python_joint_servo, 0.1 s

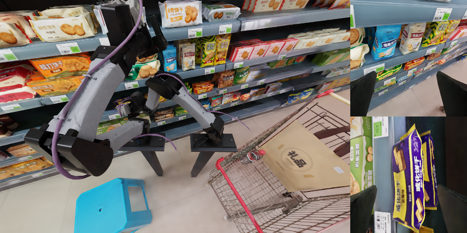R joints 61 148 78 46 -12 -64, 289 353 -170, 26 88 -39, 59 18 79, 87. L joints -11 40 53 -18 6 -22, 270 95 243, 95 -30 -9, -24 -89 38, 86. Camera -259 8 441, 61 2 -79, 1 -100 -1
right.servo_j([1.067, 2.583, 1.370, 0.806, -0.202, -1.119])
right.gripper.move(0.087)
left.servo_j([-0.190, 0.706, 0.933, -0.319, 0.110, -0.385])
left.gripper.move(0.086)

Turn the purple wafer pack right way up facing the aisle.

right.servo_j([1.041, 2.680, 1.442, 0.873, -0.209, -1.176])
left.gripper.move(0.087)
